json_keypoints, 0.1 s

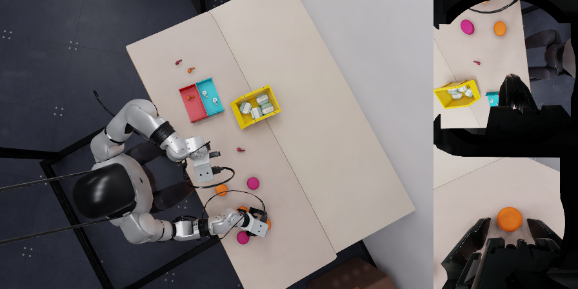R 366 -338 24, 58 -52 -62, -67 -74 0, 67. L 258 -21 204, -1 -21 -98, -99 16 -3, 0. Camera 290 -60 1077, 3 8 -100, 92 -40 0
{"right": {"points": [296.1, -274.7, 99.2, 394.9, -305.4, 24.4, 336.1, -369.8, 24.1]}, "left": {"points": [258.5, 4.0, 321.9, 247.8, -19.0, 204.2, 267.5, -22.3, 204.7]}}

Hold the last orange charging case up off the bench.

{"right": {"points": [298.9, -279.2, 94.2, 398.4, -310.0, 20.1, 339.1, -375.2, 19.9]}, "left": {"points": [258.5, 3.9, 321.9, 247.8, -19.1, 204.2, 267.5, -22.4, 204.8]}}
